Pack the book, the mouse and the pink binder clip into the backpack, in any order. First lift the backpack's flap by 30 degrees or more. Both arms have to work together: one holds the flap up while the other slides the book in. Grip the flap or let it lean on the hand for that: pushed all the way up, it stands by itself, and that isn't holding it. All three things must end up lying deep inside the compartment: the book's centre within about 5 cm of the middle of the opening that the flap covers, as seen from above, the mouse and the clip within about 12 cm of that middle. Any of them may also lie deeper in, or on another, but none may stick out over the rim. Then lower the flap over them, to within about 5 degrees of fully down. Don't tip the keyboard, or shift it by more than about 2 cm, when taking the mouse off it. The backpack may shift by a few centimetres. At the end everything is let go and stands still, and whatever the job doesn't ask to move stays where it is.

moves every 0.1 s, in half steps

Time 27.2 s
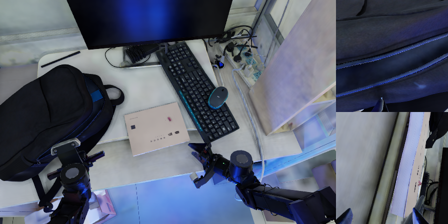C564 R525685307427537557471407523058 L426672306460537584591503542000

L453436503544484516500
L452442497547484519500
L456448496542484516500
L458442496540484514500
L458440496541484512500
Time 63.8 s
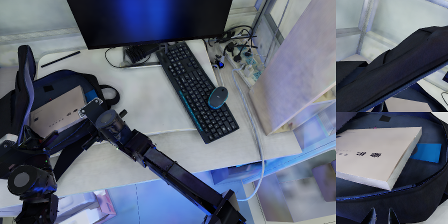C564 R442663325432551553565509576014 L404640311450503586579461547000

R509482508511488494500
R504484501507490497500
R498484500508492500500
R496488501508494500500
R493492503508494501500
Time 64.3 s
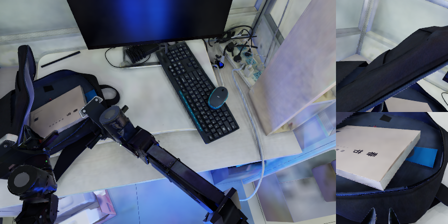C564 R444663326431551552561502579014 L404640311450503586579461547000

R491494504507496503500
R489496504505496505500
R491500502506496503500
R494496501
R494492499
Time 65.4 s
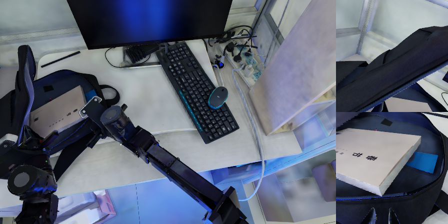C564 R443664328429548552559500581014 L404640311450503586579461547000

R496494497
R498496498
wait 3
R500500500
R500498502
R497500504501500504500
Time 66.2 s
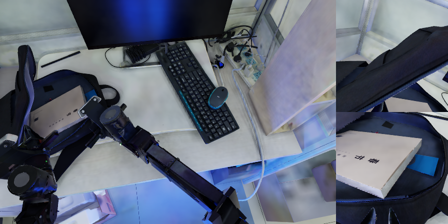C564 R442663327429547552559500581014 L404640311450503586579461547000

R495504505
R495504505501502504500
R495500507503502505500
R494504509503502505500
R494506509503502505500
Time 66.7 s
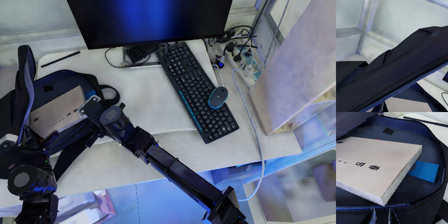C564 R441662328427543553558499581014 L404640311450503586579461547000

R494510509503502505500
R494508509503502505500
R495508507503502505500
R495512507501502504500
R494508509501504504500
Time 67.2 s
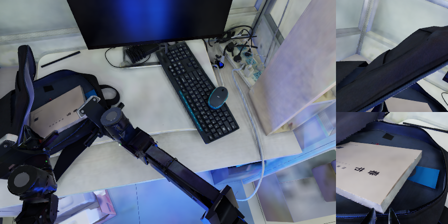C564 R439662330425539554559499581014 L404640311450503586579461547000

R494508509501504504500
R495506507503502505500
R494502509503502507500
R494504509503504507500
R494508509503504505500
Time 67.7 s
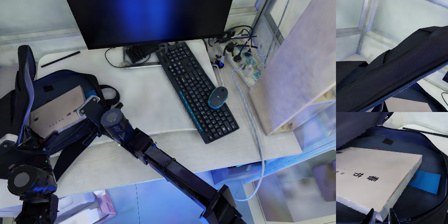C564 R438662331424535555559500581014 L404640311450503586579461547000

R494506509503504505500
R495506507503504505500
R494504509503504507500
R494506509503504507500
R495510507503502505500
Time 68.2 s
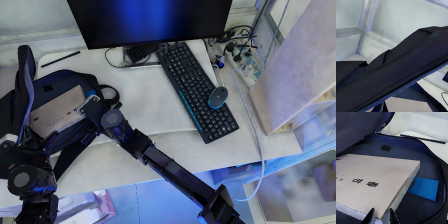C564 R436662332424529558560499580014 L404640311450503586579461547000

R493510507503502505500
R493510507503502505500
R493512505503502505500
R495512503
R496512501
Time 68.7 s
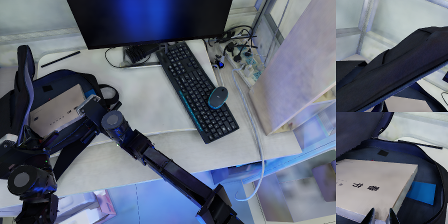C564 R436661334424524560562499579015 L404640311450503586579461547000

R496512499
R498512498
R498512498
R496514497
R498512498
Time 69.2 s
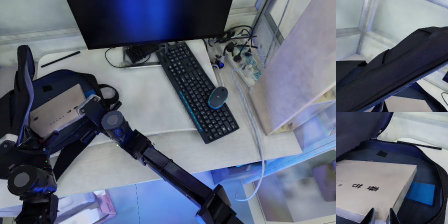C564 R436662334424524560562499578015 L404640311450503586579461547000

R498510498
R498510498
R498510498
R498510498
R498508498
R498508498
R498508498
R498506498
R498506498
R498506498
R498504498
R500504498
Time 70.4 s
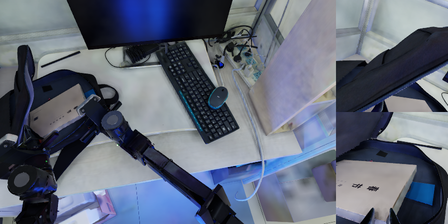C564 R436662334424524561562499578015 L404640311450503586579461547000

R498504498
R498504498
hold
hold
R498500498500498502534
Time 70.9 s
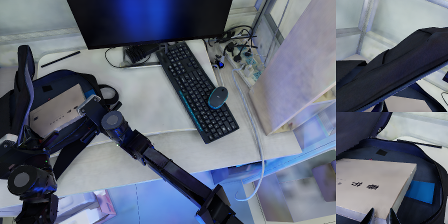C564 R436662334424524561562499578015 L404640311450503586579461547000

R498500498500498502534
R503490505504502503520
R510488512504506503500
R512490512502506502500
R510490512
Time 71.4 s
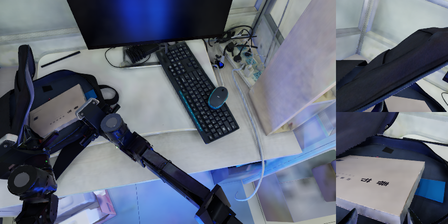C564 R434664332422525558560500580049 L404640311450503586579461547000

R508490512
R507490507
R503490507
R500492500
R500492498500500500500
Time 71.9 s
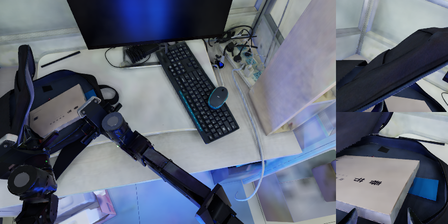C564 R435664334424525560562500579049 L404640311450503586579461547000

R503490496498498498500
R505490495497498495500
R505488493
R503486493499498496500
R499484494
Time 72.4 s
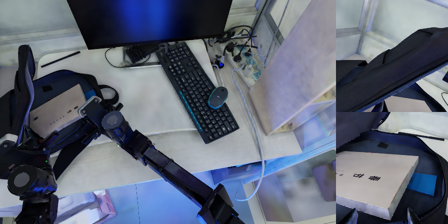C564 R437664333425530559562500579049 L404640311450503586579461547000

R499486494
R497486495
R497484495
R496484497
R496484497
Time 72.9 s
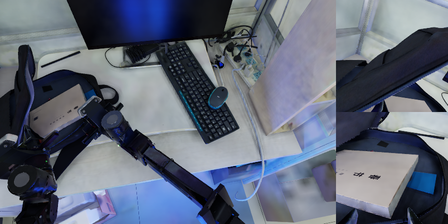C564 R437664333425530559562500579049 L404640311450503586579461547000

R497486495
R496488497
R496492497
R498496500
hold
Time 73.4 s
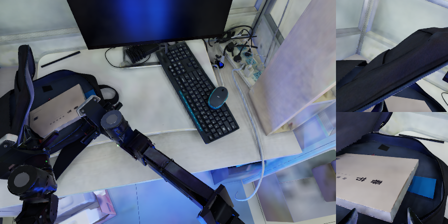C564 R437662333424529559561500579049 L404640311450503586579461547000

hold
R500504500
R500506500503500496500
R500510500505498493500
R498514500508496491500
R498520500508496489500
R498526502510496488500
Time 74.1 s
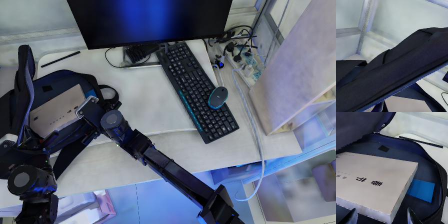C564 R436662333424528559559492580049 L404640311450503586579461547000

R500530502506496489500
R500526500504498491500
R502518498500498492500 L504500499
R507518497498500491500 L504500499
R509518496494500489500 L507500497
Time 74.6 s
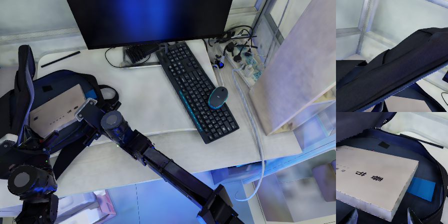C564 R437664333425530558557487581049 L405640311450503586579461547000

R513518494490500486500 L509500496
R516518493488500486500 L511500496
R518518493488500486500 L509500496
R518518493490500488500 L507502493
R517516495490500488500 L507502493
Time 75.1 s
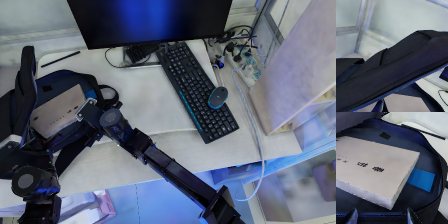C564 R439664331427538557556487582049 L407640310451503587579461546000

R515516497492502490500 L505500495
R511506498495502493500 L505498497
R508498500
R506488499500500500500
R504480501
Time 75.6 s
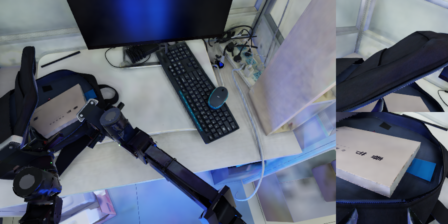C564 R441665330429543555556487582049 L408640310450503587579461547000

R504476503
R508482501498502502500
R513494498492502500500
R517498497486504499500
R519500497482506501500
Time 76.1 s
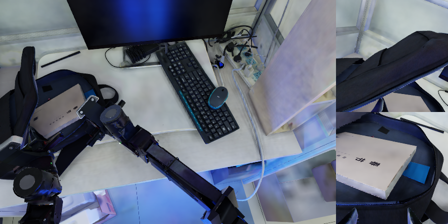C564 R442662330429545555557490581049 L408640310450503587579461547000

R515502497486504499500
R515500497486504499500
R517498497485504501500
R515500497487504502500
R510502500492502500462
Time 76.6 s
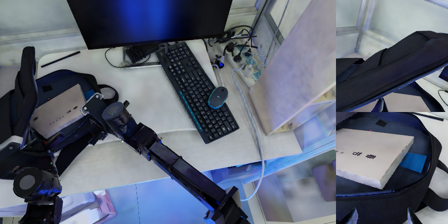C564 R445661329431549553560497580042 L408640310450503587579461547000

R506510499492502499462
R504512501494502499477
R504516503494502499495
R504520503
R504520501
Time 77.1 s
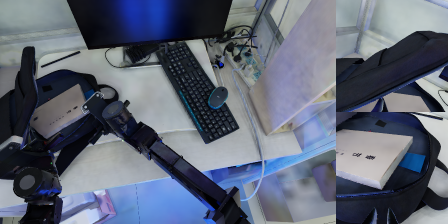C564 R445660329431549553560499580012 L408640309450503587579461547000

R502518500
R502518500
R502516500
R502514500
R502512500
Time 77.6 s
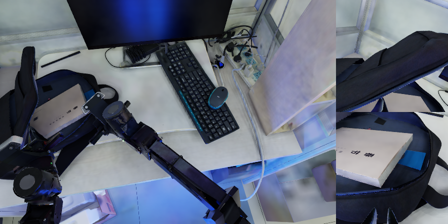C564 R446662329431550552560499580012 L408640309450503587579461547000

R500508500
hold
hold
R500494500
R500494500
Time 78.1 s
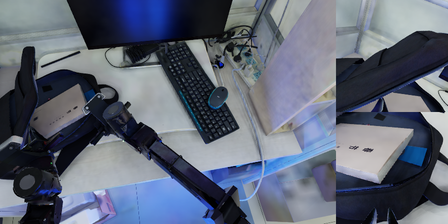C564 R446664329432552552560500580012 L408640309450503587579461547000

R500494502
R500494502
R500494500
hold
hold
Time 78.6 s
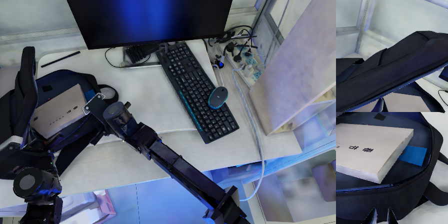C564 R446664329432552552560500580012 L408640309450503587579461547000

R500496500
R500496500
R500496500
R500494500
R500494500
R498496502
R496496501502500502500
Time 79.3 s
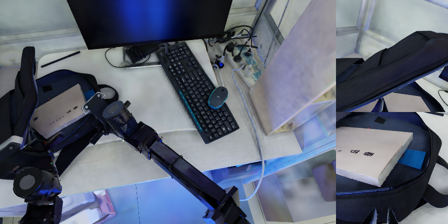C564 R446661330431550553560500580012 L408640309450503587579461547000

R492506500504500503500
R490520500502500502500
R487506502503502505500
R484498501505502507500
R485504501505502505500
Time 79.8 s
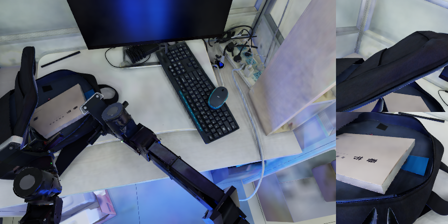C564 R443661330429546554560500580012 L408640309450503587579461547000

R485510503505502505500
R489518506504502503500
R491522506502502502500
R491522506502502502500
R490514508503502505500
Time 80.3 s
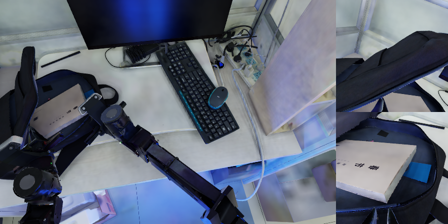C564 R441661331427541555561500580012 L408640309450503587579461547000

R491512506505502505500
R491514506505502505500
R493516507
R491512506503500505500
R493518507504500503500
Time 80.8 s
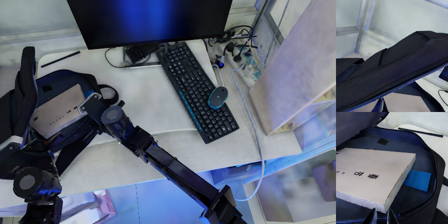C564 R439660332426535557561500579012 L408640309450503587579461547000

R493518507504500503500
R493520505504500503500
R493518505504500503500
R493516507503502505500
R493518507503502505500
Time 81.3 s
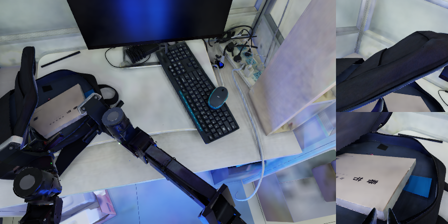C564 R438661333424530558561500579012 L408640309450503587579461547000

R493518507503500505500
R493516505503500505500
R495514505
R495514505504500503500
R497518504
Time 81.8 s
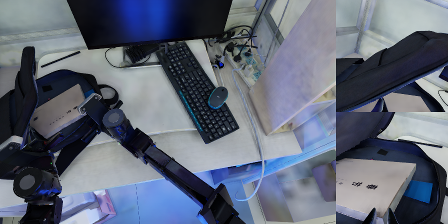C564 R437661334423525559561500579012 L408640309450503587579461547000

R499518504
R500522502
R500520502
R500522502
R500516502
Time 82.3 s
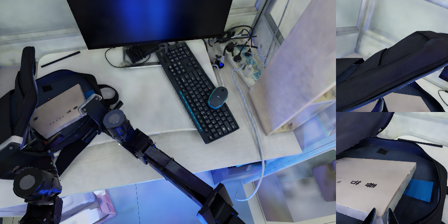C564 R437662334423525559561500579012 L408640309450503587579461547000

R500508500
hold
hold
hold
hold
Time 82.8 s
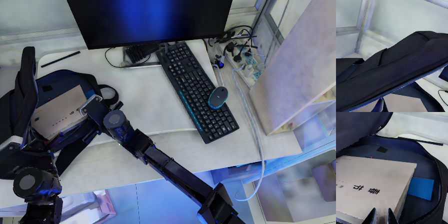C564 R437663334424526559561500579012 L408640309450503587579461547000

R502494498
R503488496
R514474492498504500500
R525462486496508499500
R546458484498520500500
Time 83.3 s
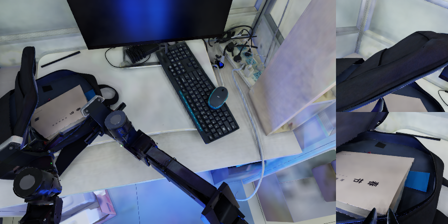C564 R441662332426530561564500577012 L408640309450503587579461547000

R563460481501528504500
R551466487503526507500
R554472496501526506500
R568480497499530504500
R567482499499530504500
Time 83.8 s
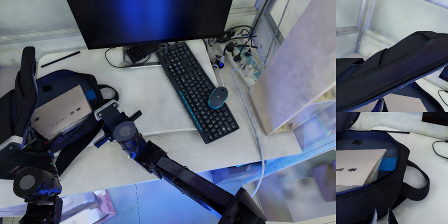C564 R455659329441531575578500562012 L408640309450503587579461547000

R569478501501532504500
R575482502501532504500
R569484503499530504500
R570484505499530504540
R578488507499534504540
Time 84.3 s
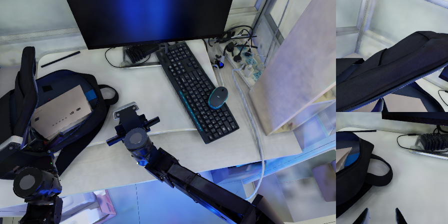C564 R471658329459531586590500543035 L408640309450503587579461547000

R574490506501532504540
R574490508499532504540
R578490507499532504529
R576492508500532502512
R576496508500532502500
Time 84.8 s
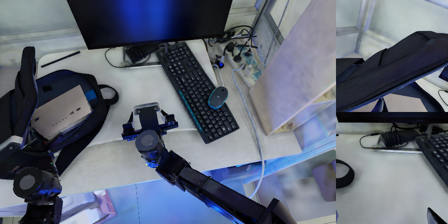C564 R488657331480531593598501520086 L408640309450503587579461547000

R580500507498534502500
R576500506498530502500
R578500507498532502500
R580500507498534502500
R574502506498532500500
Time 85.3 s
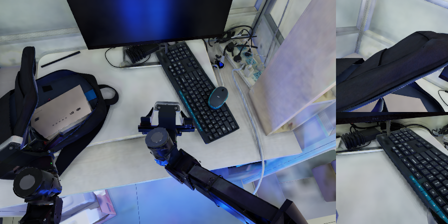C564 R505657333503532595600502496086 L408640309450503587579461547000

R578502507498532500500
R582504507498534500500
R576502506498532500500
R578504507498532500500
R580504507498532500500
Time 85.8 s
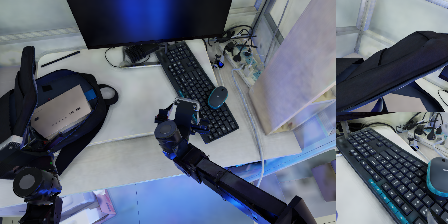C564 R522659335524534591596502473086 L408640309450503587579461547000

R576502508498532500500
R570502509500530500500
R561504510500528500500
R553510508498526498500
R548512507498522498500
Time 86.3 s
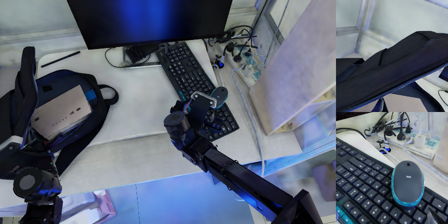C564 R536660338542535584589502454086 L408640309450503587579461547000

R534510502498516498500
R528506503500514498500
R524506503500512498500
R524508503499512496500
R524506503499512496500
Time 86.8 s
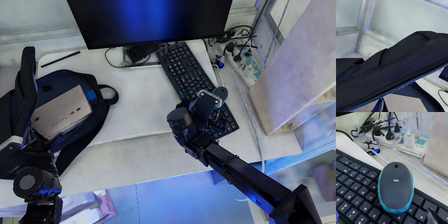C564 R540662340548536580586503448086 L408640309450503587579461547000

R522506502499510496500
R522506502501510496500
R518504501501510496500
R514502501500508498500
R513500498498506498500
